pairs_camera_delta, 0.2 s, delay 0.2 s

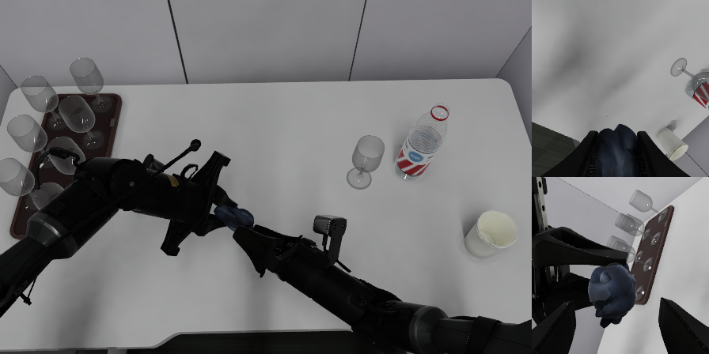R -21 86 690, -79 -47 40, 39 12 91, 56. L -66 53 710, 51 21 83, 50 -86 -9, 25. Camera 866, 0 -47 -88

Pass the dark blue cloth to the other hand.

R: position x=-12 y=-12 z=+3 rotation rx=+0.8 ry=-0.1 rz=+0.8 grip=-1 | L: position x=+0 y=+0 z=+0 grip=-25
